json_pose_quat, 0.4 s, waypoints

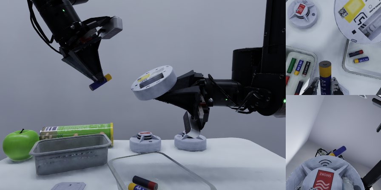R 345 -58 175, 9 100 3, -89 10 -44, 42. L 321 74 207, 28 -44 -85, -79 -61 5, 13. Camera -46 -30 183, 100 3 -4, 3 -100 -2
{"right": {"position": [0.345, -0.058, 0.175], "rotation": [0.627, -0.574, 0.394, 0.349], "gripper": 0.042}, "left": {"position": [0.321, 0.074, 0.207], "rotation": [0.140, 0.866, -0.420, 0.232], "gripper": 0.013}}

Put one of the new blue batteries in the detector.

{"right": {"position": [0.344, -0.058, 0.175], "rotation": [0.626, -0.574, 0.397, 0.347], "gripper": 0.000}, "left": {"position": [0.302, 0.047, 0.241], "rotation": [0.086, 0.657, -0.669, 0.336], "gripper": 0.000}}
